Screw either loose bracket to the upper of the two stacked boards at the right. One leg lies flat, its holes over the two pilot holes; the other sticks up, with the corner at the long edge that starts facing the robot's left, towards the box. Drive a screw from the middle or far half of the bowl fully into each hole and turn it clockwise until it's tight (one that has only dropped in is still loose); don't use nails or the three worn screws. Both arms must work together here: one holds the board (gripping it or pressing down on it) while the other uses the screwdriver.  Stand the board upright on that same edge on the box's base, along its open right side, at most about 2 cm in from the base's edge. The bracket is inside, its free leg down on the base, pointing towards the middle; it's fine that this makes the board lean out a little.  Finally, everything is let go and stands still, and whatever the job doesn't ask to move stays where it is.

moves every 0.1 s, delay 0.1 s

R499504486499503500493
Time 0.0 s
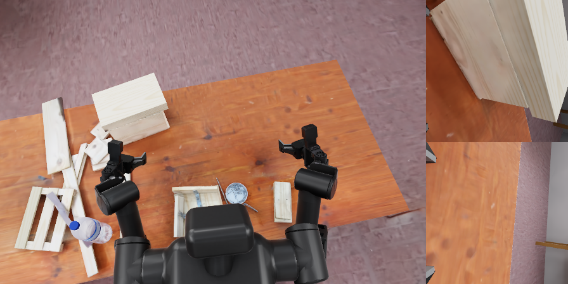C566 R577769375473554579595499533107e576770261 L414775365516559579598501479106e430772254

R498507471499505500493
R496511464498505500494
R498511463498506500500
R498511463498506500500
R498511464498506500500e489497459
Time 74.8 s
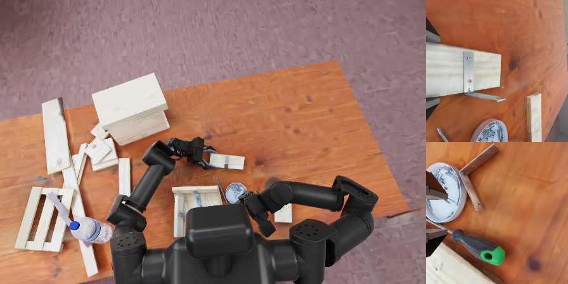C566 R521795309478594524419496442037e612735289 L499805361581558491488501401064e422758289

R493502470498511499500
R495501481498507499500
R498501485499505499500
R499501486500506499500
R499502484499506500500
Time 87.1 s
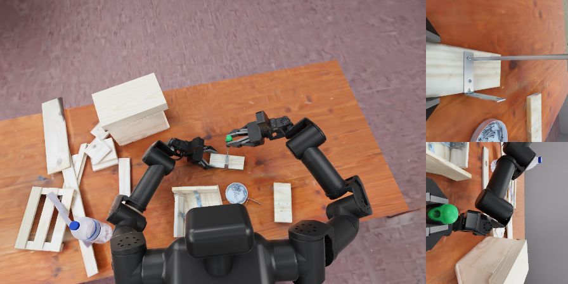C566 R512751361407535493492499600025e606741292 L499805361581558491488501401064e422758289

hold
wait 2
R501494499
R501488500
R500489501
R500491502
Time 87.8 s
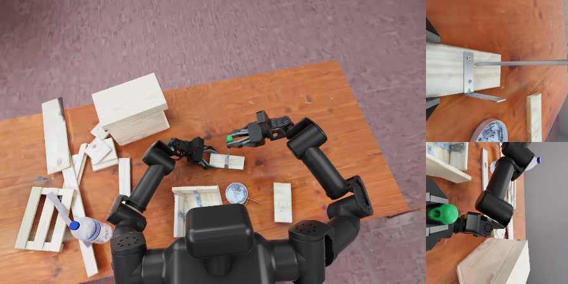C566 R513750361407536493492501600025e607740291 L499805361581558491488501401064e422758289

R500495501
R500495501
R500496501
R500496501
R500497501
R500497500
hold
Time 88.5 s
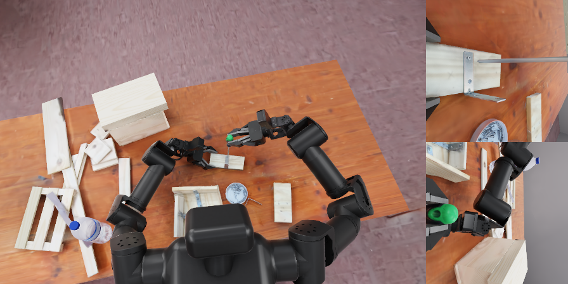C566 R513748361407536493492500600025e607740292 L499805361581558491488501401064e422758289

hold
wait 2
R497502503499504499490
R494503506498507498490
R495503503498504498490
R496503502499503499490
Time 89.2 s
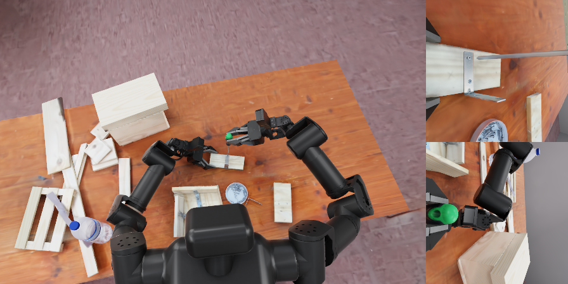C566 R512748363407537498498501600025e607740292 L499805361581558491488501401064e422758289

R495503503499505499490
R494504503498505499490
R497502501498503499490
R499502500
R500502500
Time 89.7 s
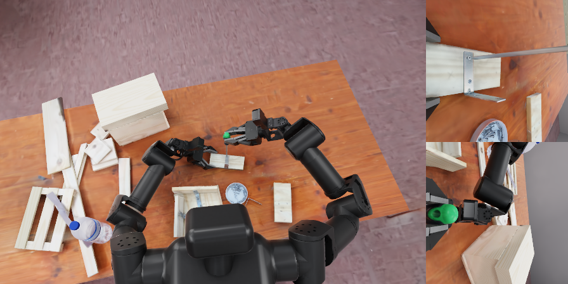C566 R510750364408539503504503600025e606741292 L499805361581558491488501401064e422758289

R500504500
R500504500
R500505500
R500505500
R499505500
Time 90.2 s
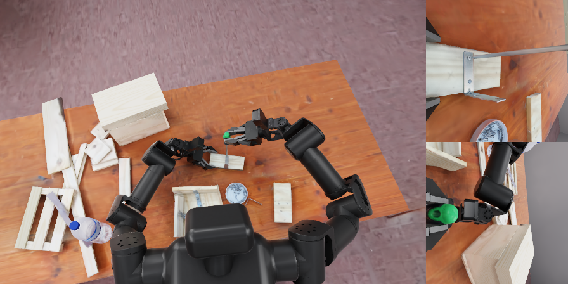C566 R510750364408539503504503600025e606741292 L499805361581558491488501401064e422758289

R499504499
R499503499
R500502499
R500502499
hold
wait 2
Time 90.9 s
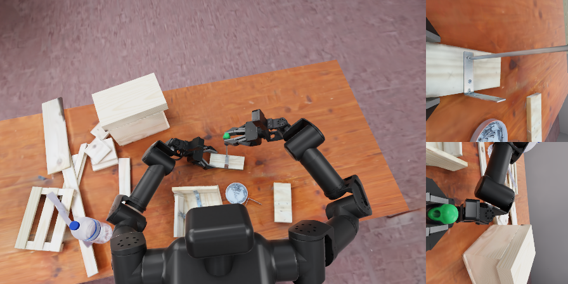C566 R510751364408539503505503600025e606741292 L499805361581558491488501401064e422758289

hold
hold
hold
R500501500
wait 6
R500501500
hold
R500502500
R500502500
hold
hold
hold
hold
hold
R501501500
R502501501
R502501501
R502500501
R502500502
R502501502
R502501502
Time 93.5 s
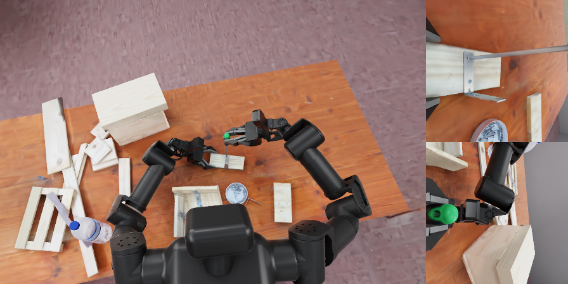C566 R510751364408538503504503600025e606741292 L499805361581558491488501401064e422758289

R502500503
R501500502
R501501502
R501501502
R501500502
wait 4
R501500502
R502500502
R502500502
R502500502
R502500503
R502500503
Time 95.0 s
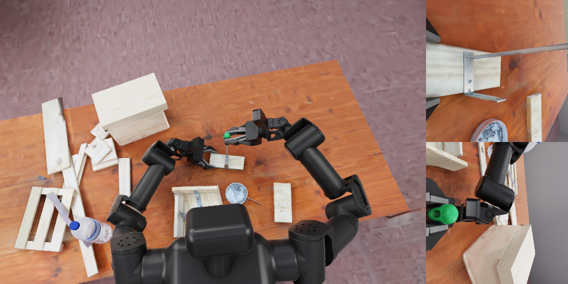C566 R511751365408538502504504600025e606741292 L499805361581558491488501401064e422758289

R501500503
R501500502
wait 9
R501500500
R501501500501508500490
R501501500501517500490
R502502498500519500490
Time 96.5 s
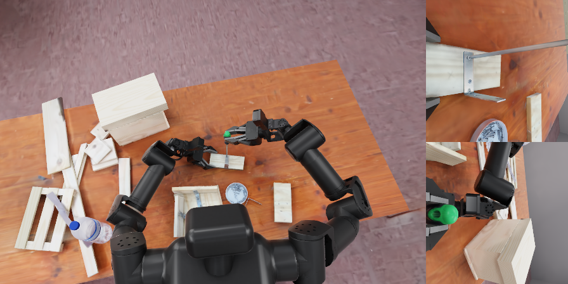C566 R511751366408538511513503599025e607742290 L499805361581558491488501401064e422758289

R502502497499519500490
R502503497499519500490
R501503496499519500490
R501504496499519500490
R501504496499519500490
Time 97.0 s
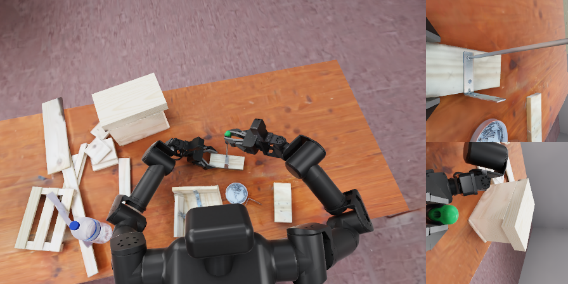C566 R512751367418538543547502588025e606748280 L499805361581558491488501401064e422758289

R500504496499519500490e475528482
R500503496499519500490e468530483
R500503496498519500490
R500503496498519500490
R499501496499519501490
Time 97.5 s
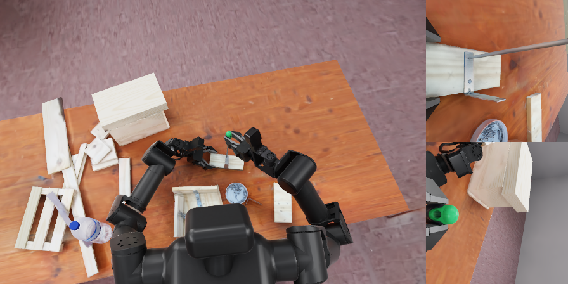C566 R512752367439538569576502566025e593761272 L499805361581558491488501401064e422758289

R498501495499519501490
R497501495499518501490
R496501495499518501490
R496501496499518501490e471508491
R496501496499518501490e477505494
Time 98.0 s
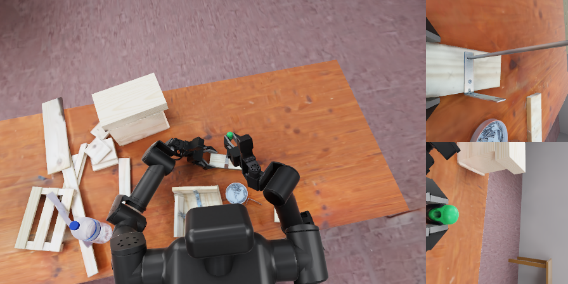C566 R514752366468538587594502534025e572770266 L499805361581558491488501401064e422758289

R495501497500518501490
R494501497500518501490
R494501496499518501490
R494501497499518501490e478500501
R494501498499507501490e501499507
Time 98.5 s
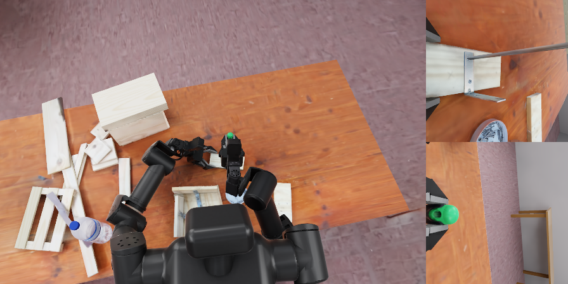C566 R514752365501538592600502498025e559772264 L499805361581558491488501401064e422758289

R493501499500496501490
R500500501500495500490
R500500500500495500490
R500499500500495500490e524496512
R501499501500495501490e528495515
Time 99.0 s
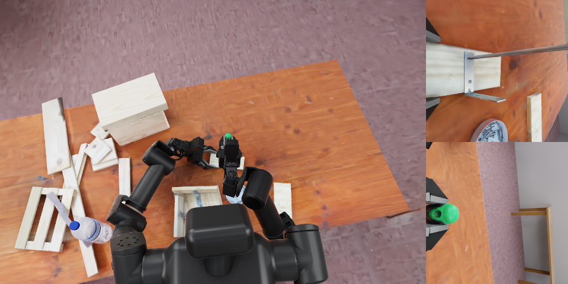C566 R512752365499538592600503500025e561772266 L499805361581558491488501401064e422758289

R501495502500496500490
R501490501
R501487501
R501485502e500497513
R501488502501492501490e521493515
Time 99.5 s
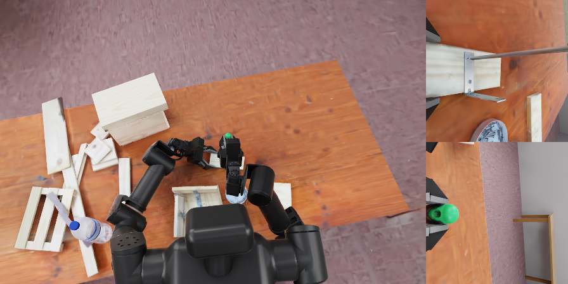C566 R512750364495540592600503505025e567770270 L499805361581558491488501401064e422758289

R501492503501484500490
R505493504502482499490
R505492504502482500490
R505493503501481500490
R504493503501481500490
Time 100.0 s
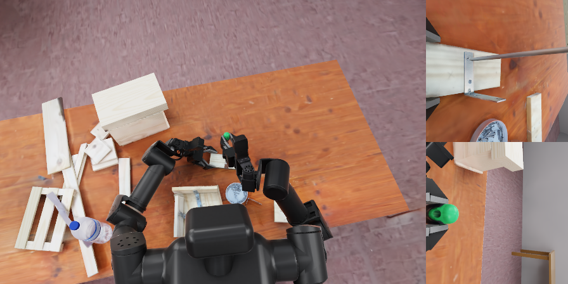C566 R510749364467540585594503535025e583765275 L499805361581558491488501401064e422758289

R504493504502482499490
R504493504502482500490
R504493504502481500490
R504493504501481500490
R503493504501482499490
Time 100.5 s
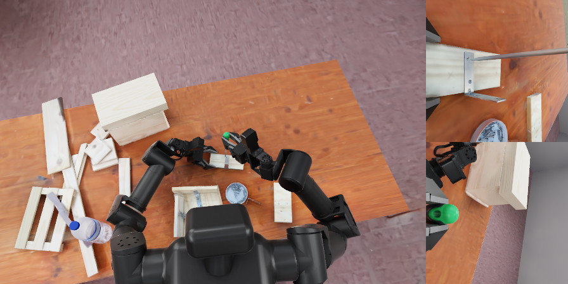C566 R510748364438540568575503567025e601754278 L499805361581558491488501401064e422758289

R502493504502482500490
R500494502501480500490
R501496502501480499490
R501494503501481500490
R500494502501481500490
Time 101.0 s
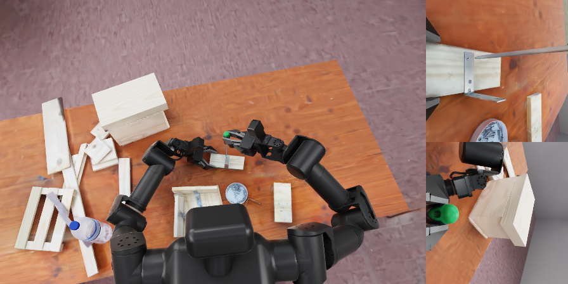C566 R510748364418540542546502589025e610742283 L499805361581558491488501401064e422758289

R500494502501481500490
R499494502501480500490
R499494503501480500490
R499494503501481501490e488496520
R498494503501489501490e491500512
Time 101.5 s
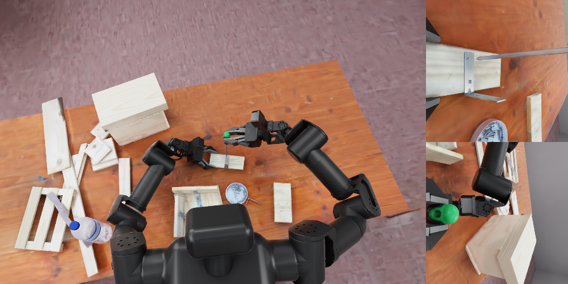C566 R510747364409541510512502599025e610737291 L499805361581558491488501401064e422758289

R498494502501497501490
R499493500
R499494500
R499495500
R499494500
R499495500
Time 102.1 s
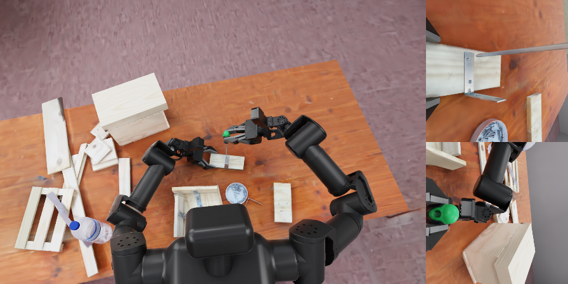C566 R510747364409541504506502600025e608737294 L499805361581558491488501401064e422758289

R500496500
hold
hold
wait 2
R500505500500498500490
R500509499499495499490
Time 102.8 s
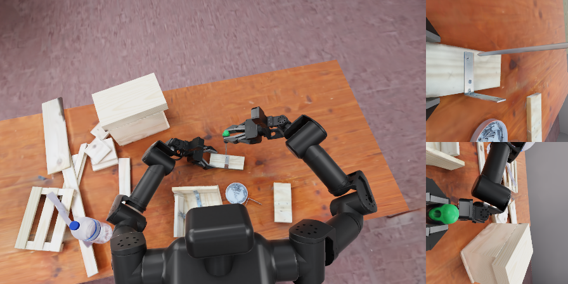C566 R510746364409540504505501600025e608736294 L499805361581558491488501401064e422758289

R500509500499496499490
R499507500499497499490
R500508499499497499490
R499508499499497499490
R500506500
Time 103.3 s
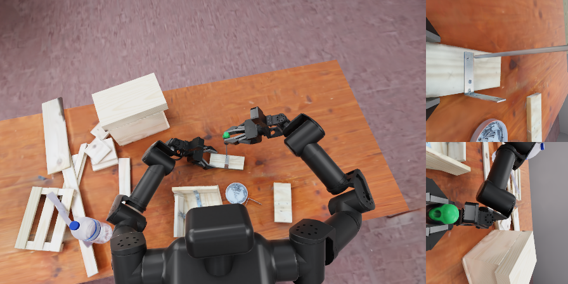C566 R510749364409542498498502600025e607737295 L499805361581558491488501401064e422758289

R499504500
R500504500
R499505499
R499505499
R499506499
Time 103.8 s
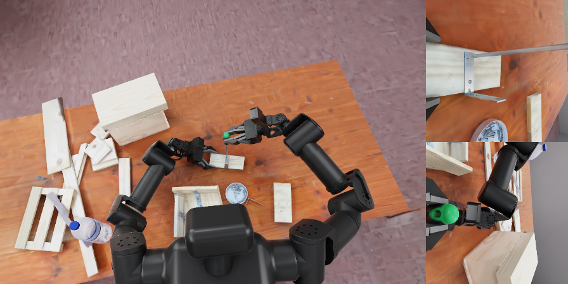C566 R510750364409542497498502600025e607737295 L499805361581558491488501401064e422758289

R500506500
R500505499
R500503499
R499502499
R499502499
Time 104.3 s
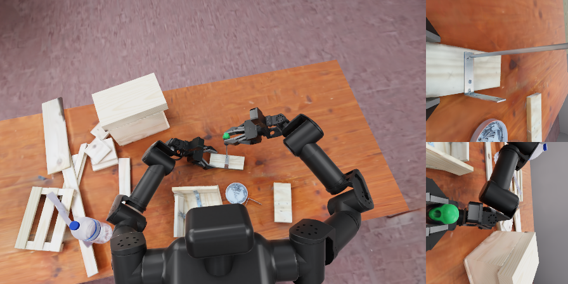C566 R510752364409542497498502600025e607737295 L499805361581558491488501401064e422758289

R499503499
R500502499
hold
hold
hold
hold
R500501500
R500502500
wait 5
R501501499
R501500498
R501500497
R501500498
R500499498
R500499498
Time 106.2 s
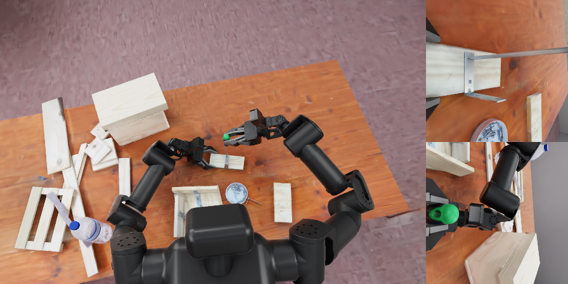C566 R510752364409542497498503600025e607737295 L499805361581558491488501401064e422758289

R500499498
R500499498
R500499498
hold
hold
